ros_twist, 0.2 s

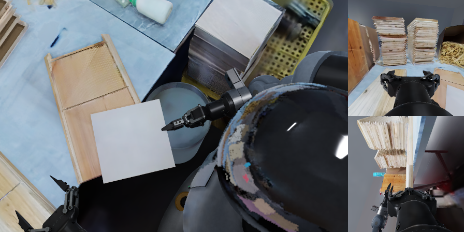R 264 -112 21, 61 79 0, 0 0 -100, 3. L 420 195 154, 95 -18 -25, -18 -98 1, 103. Camera 100 111 1137, 14 -23 -96, -85 -52 0

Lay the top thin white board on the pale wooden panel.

right_twist: {linear: {x: 0.001, y: -0.002, z: 0.001}, angular: {x: 0.01, y: 0.01, z: 0.02}}
right_gripper: {position: 0.020}
left_twist: {linear: {x: 0.000, y: 0.000, z: 0.000}, angular: {x: 0.00, y: 0.00, z: 0.00}}
left_gripper: {position: 0.103}
